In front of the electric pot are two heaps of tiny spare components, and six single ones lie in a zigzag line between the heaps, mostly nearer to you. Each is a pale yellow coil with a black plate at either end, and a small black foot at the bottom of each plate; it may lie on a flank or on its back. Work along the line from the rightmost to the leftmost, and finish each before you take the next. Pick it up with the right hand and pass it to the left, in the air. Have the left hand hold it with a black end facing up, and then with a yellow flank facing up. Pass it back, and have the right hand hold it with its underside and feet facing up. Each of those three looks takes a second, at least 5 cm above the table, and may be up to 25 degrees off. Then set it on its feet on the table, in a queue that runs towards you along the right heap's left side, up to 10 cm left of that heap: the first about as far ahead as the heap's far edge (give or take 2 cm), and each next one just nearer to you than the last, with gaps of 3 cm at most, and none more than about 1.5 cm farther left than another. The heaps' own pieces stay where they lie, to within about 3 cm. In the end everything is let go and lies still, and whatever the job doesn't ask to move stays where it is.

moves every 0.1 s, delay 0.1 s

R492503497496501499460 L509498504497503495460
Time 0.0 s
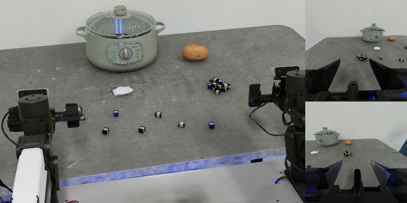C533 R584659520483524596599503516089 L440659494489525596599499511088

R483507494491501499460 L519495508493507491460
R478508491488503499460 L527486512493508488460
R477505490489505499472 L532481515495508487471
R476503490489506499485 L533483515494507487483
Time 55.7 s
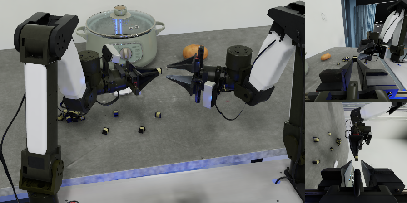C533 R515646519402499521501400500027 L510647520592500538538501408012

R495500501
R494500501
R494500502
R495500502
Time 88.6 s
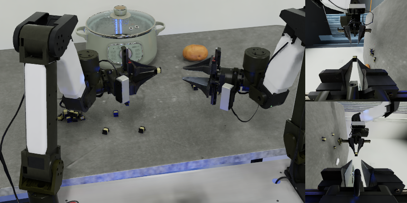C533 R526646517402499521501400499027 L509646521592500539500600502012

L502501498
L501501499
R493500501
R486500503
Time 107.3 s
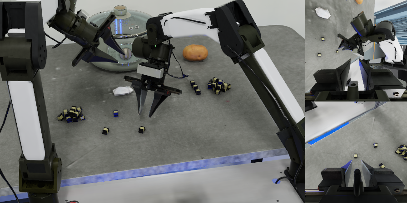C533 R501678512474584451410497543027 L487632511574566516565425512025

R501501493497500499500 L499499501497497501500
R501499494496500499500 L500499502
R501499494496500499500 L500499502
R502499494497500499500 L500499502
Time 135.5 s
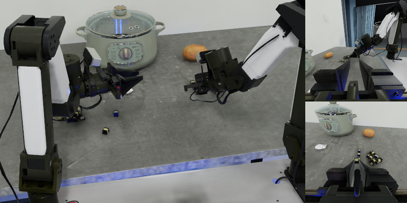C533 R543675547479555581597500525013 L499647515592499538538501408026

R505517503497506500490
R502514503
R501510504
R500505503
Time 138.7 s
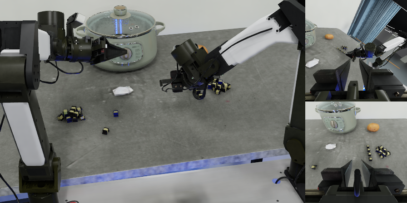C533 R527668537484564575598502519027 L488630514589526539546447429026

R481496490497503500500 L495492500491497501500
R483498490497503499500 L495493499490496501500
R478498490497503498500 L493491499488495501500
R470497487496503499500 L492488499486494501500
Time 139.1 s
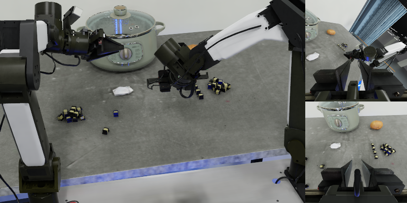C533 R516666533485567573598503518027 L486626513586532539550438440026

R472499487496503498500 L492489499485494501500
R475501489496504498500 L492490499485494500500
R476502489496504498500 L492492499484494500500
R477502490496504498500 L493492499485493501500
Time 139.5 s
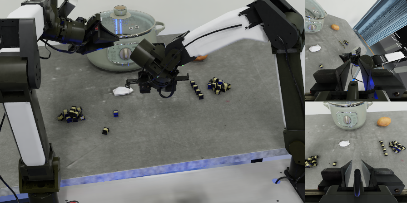C533 R503667528487572568599503515027 L483621513583541538555427459026

R477502490496503498500 L494492498485493501500
R479504491496503498500 L494492499485493501500
R480505491496503498500 L493492499485492501500
R481506491495503498500 L493493499485492501500
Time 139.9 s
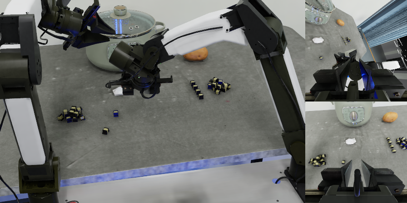C533 R494668526489575566599503513027 L481617513580548537558422476026

R481507491495503498500 L494493499486492501500
R483508492495503498500 L494494499486491501500
R485510493495502497500 L494494499486491501500
R487511494495502497500 L495494499486491501500
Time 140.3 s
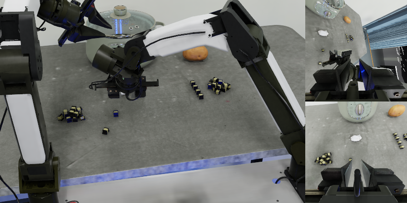C533 R486670523491579561599503510027 L479614512575555537560420496026

R489511495496502498500 L495495499487491501500
R494508496497502498500 L497497499491494501500
R496507497 L498498500492495501500
R497507498 L498498500493495502500
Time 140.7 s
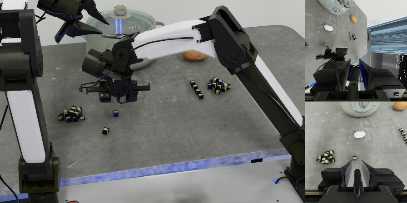C533 R482673523493581558600503508027 L478612512572560535560421512026

R497508498 L497498500493494502500
R498506499 L498498500495496501500
R499506500 L498499501495496501500
R499507500 L498498501494495501500
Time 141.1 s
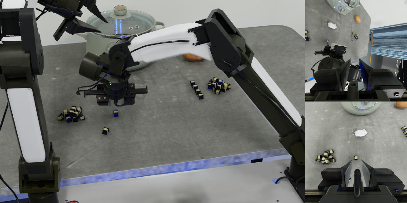C533 R480676522494581558600502508027 L477611512569564534560423523026

R499508501 L497498500493494501500
R499507501 L498499500494495501500
R500505500 L499500500497497501500
R501503500
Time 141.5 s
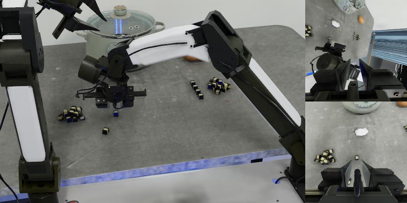C533 R480678522494581558600502508027 L476611512567566534559425531026

hold
R501501500
R502502500
R502502500
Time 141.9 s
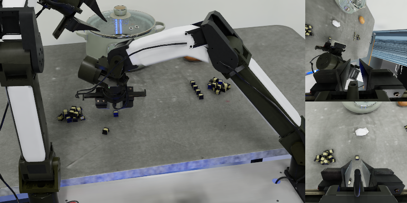C533 R479678523493581558600502508027 L476611512566567534559426532026

R502501500
hold
hold
hold
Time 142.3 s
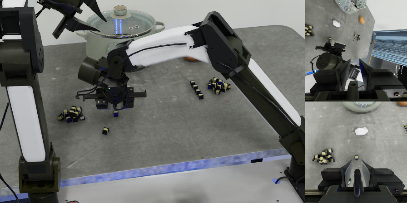C533 R480678522494582558600501508027 L476611512566567534559426531026

hold
R500504502
R500509504501499500500
R499508503
R500507504500498500500
R500506504
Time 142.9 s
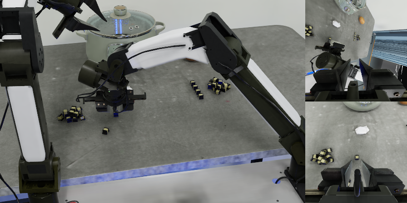C533 R480681523494581558600502509027 L476611512566567534559426531026

R500508504
R499507502500498500500
R499508502
R499508502
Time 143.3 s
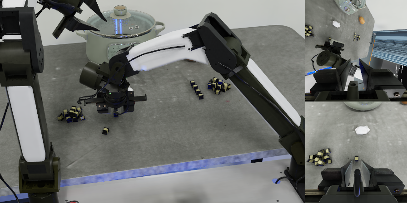C533 R480683524493581559599501510027 L476611512566567534559426531026

R499507502
R500505501499499500474
R500503500499499500474
R500502499499499500487
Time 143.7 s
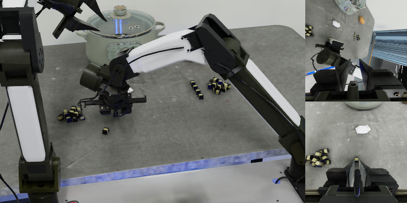C533 R480684525493581559599501510012 L476611512566567534559426531026

R500501499499499500489
R500502499499499500489
R500502499499499500489
hold
hold
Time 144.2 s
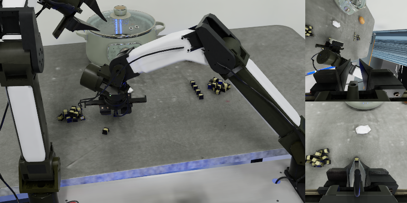C533 R480684525493581559599501511012 L476611512566567534559426531026

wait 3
R500492499
R500483499
R500477499499492502490
R500474501499485505490
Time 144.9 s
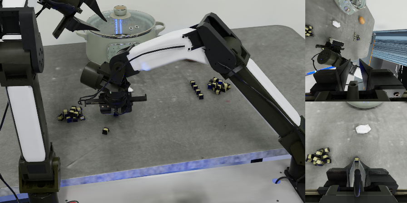C533 R480681524491583555599501514012 L476611512566567534559426531026

R501471503500481506490
R503470503500479506490
R506470501501478507490
R509471500502478508490
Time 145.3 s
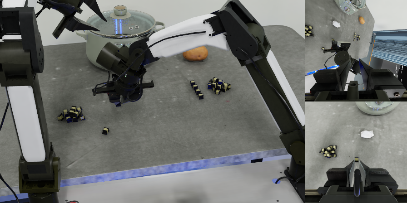C533 R483672524471583547592510539012 L476611512566567534559426531026

R511474500503479508490 L506507502500502500500
R512476500503479508490 L513514503500503500500
R513478500504479509490 L519521505499504500500
R513479500504479509490 L521524506500503500500
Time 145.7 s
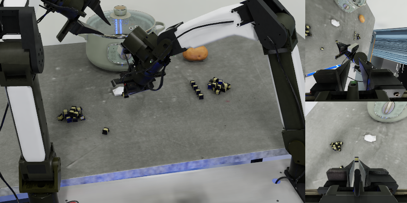C533 R490666523452579537577518561012 L480615513567567531561426529026

R512479499505479510490 L522525507500503500500
R512480499506479510490 L521524508500503500500
R512482499507479511490 L521522508500503500500
R512482499507480511490 L520523507500503500500
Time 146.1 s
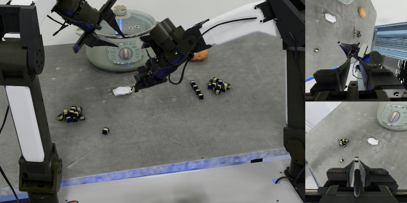C533 R497661522436572526557522579012 L489625514569567528562426525026

R511482499508480512490 L519522507500502500500
R510482498508480513490 L518522507500503500500
R509483498509480513490 L517520506499503500500
R509482498509481513490 L517520505499503500500
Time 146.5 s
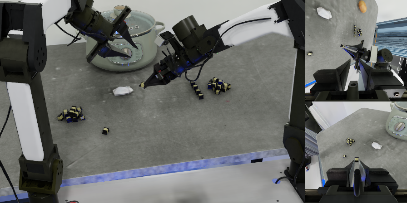C533 R504657521420560511530523593012 L497634516570567524564426521026

R508482498510482514490 L515518505499503500500
R508483498510482515490 L514518505500503500500
R508484497510482515490 L514517504500503499500
R507485497509484514490 L512515504500503500500
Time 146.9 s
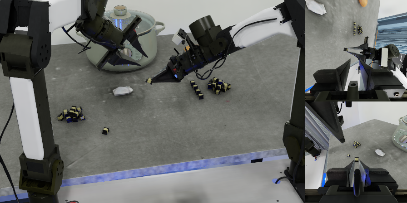C533 R507654521412547499509518598012 L502639518571567521565426518026

R503488498507489510490 L508510502
R502489498507490510490 L506508501499502500500
R503490498507491510490 L506508502
R503490499507491510490 L506509502499502500500
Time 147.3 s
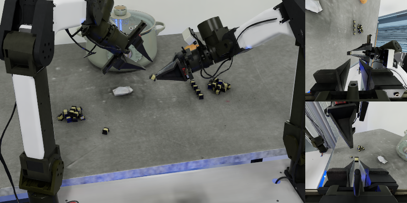C533 R509651520407536490494511599012 L505642518571567519565426517026

R502491499506493507490 L505506501
R502491499506493508490 L505506501500502499500
R502491499506492510490 L506506501500503499500
R503490499507491511490 L507508500499504499500
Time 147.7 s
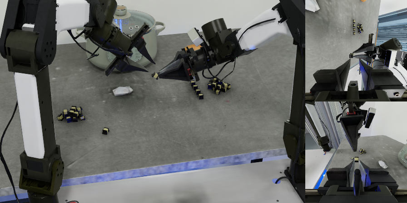C533 R511650520405526482483504598012 L506645519572567518565426515026

R502492499505494508490 L505506499499503499500
R500493499503497504490 L503502500
R499495500 L502500500
R499496500
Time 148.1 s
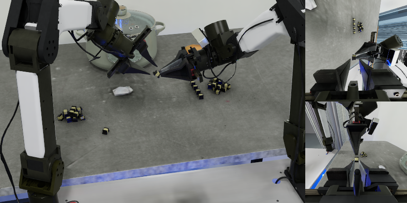C533 R511649520405522479479500598012 L507645519572567517566426514026

R499496500
R499496500
R499496500
R499497500
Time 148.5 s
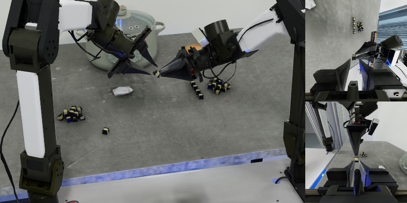C533 R511648520405522479479500598012 L507645519573567516565426514026

hold
hold
hold
L502502500
L503505501
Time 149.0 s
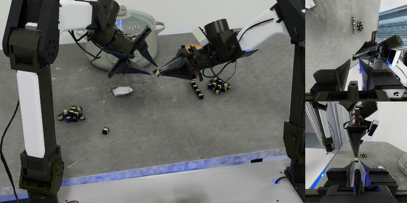C533 R511648520405522479479499598012 L508645519573567516565425514026

L504506501
L504507501
L502505501498499501474
L500503500498498501474
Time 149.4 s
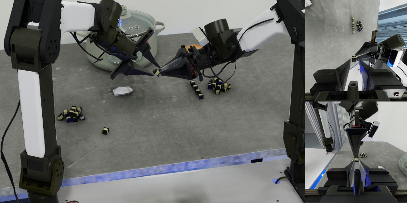C533 R511648520405522479479499598012 L509647519573567515565425514012

L500501500499499500487
L499501500500499500489
L499500500500499500489
L499500500500499500489
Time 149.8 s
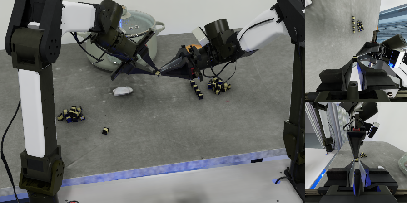C533 R511648520405522480479499598012 L509647520573567515565425514012

hold
hold
hold
hold
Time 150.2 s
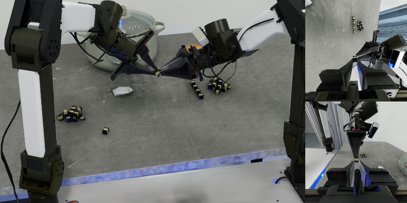C533 R511648520405522479479499598014 L509647519573566516565425514012

R500500500501500500516
R500500500501500500516
R500500500500500500512
hold
hold
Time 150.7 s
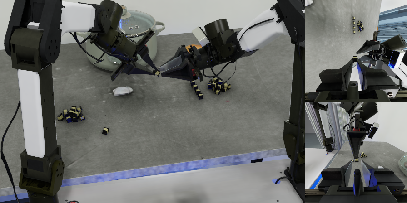C533 R511648520405522479479499598027 L509647519573567516565425515012

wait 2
R504500501
R508499502
R515497503 L499502500498500507490
R520495503 L497505499497500514490
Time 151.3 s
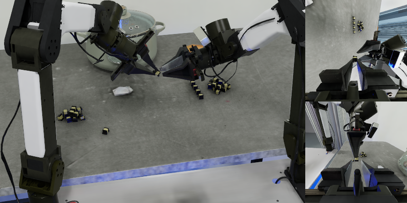C533 R514647521405522480479499598027 L509647520571568516567427515012

R516496501507500503500 L495507498496500517490
R509498499515500506500 L492510497494500518490
R506498499520501507500 L491510497494499519490
R507498501522501507500 L492510496495499519490
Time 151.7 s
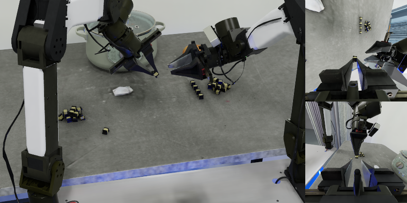C533 R518646521403520484480483597027 L507649520554583513581444518012

R508499502522502506500 L493509496495500519490
R508500501522503506500 L493508497494499519490
R507500499522503506500 L492508497494499519490
R506500499522503505500 L492507496494499519490
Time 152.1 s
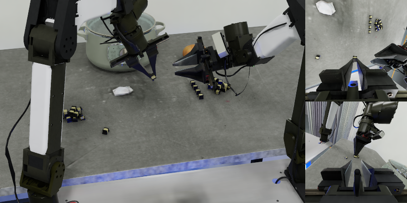C533 R521646520402516491485455588027 L506651519534594508592465518012

R505500498522504505500 L494506496496499512490
R505501498522504504500 L495504496497498506490
R504501498522504504500 L497502499498498502490
R504501498522504503500 L498502500
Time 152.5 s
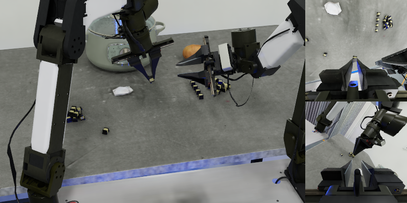C533 R523646519401512499491432573027 L505651518525597506595475519012

R503501497522504503500 L498503500
R503501497522505503500 L498502499
R503501497522505502500 L498502500
R503501498522505502500
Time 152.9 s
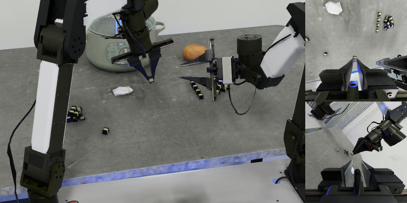C533 R524646518401507508498412548027 L505652518524597505595476520012

R503501499522505501500
R503501499522506501500
R503501499522506500500
R503501499522506500500
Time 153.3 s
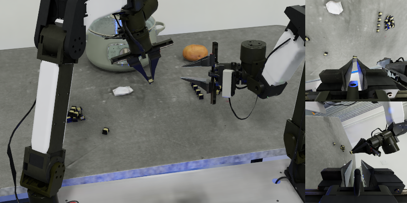C533 R525646517401503515501403524027 L505652518524597505595476520012

R503501499521507499500
R503501499521507499500
R502501500513505500500
R502501501505502500500
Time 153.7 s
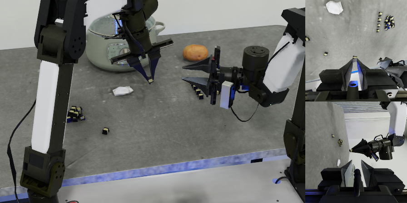C533 R526646517402499521501400500027 L505652518524597505595476520012

hold
R501502500
R500502500
R500503500
R501502500
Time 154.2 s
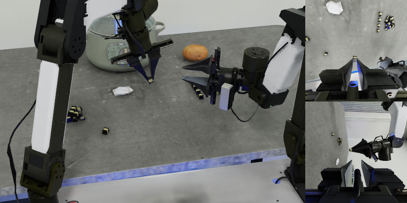C533 R526646517402499521501400499027 L505652518524597505595476520012

hold
hold
hold
hold
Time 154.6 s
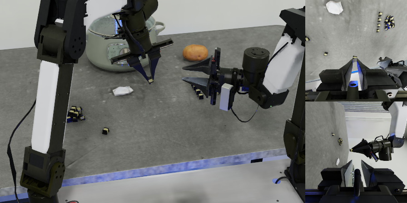C533 R526647516402499521501400499027 L505652518524597505596476517012

L500500500506523501490
L500499500512546503490
L501500500515559504490
L501500500516563504490
L502499500515544496490
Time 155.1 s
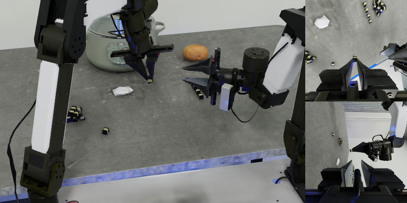C533 R526647516402499521501400500027 L505652518523597505589481458012

L504498500514525488490
L507494502513514482490
L510492504514511480490
L511493504514510480490
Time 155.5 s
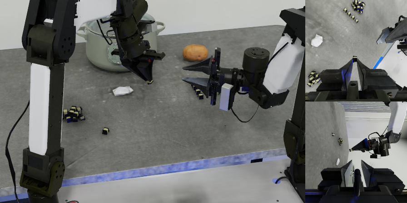C533 R526647517402499521501400500027 L504653518540591513573477436012

L511492504515510480490
L511491504516509480490
L510490503516509481490
L509490503516509481490
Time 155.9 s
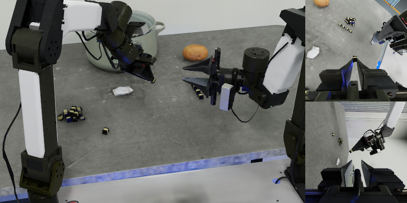C533 R526647517402499521501400500027 L506653519560577522561473426012

L509489503517508481490
L509489503518508481490
L509488502518507481490
L507487502519507481490
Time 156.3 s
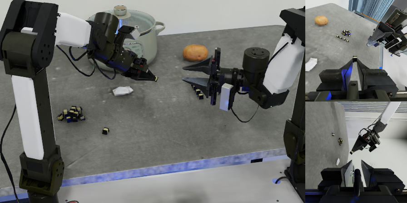C533 R526647517402499521501400500027 L508652519576557530550476417012

L507487501519506482490
L506486501520505482490
L506486500519505482490
L505487501519504483490
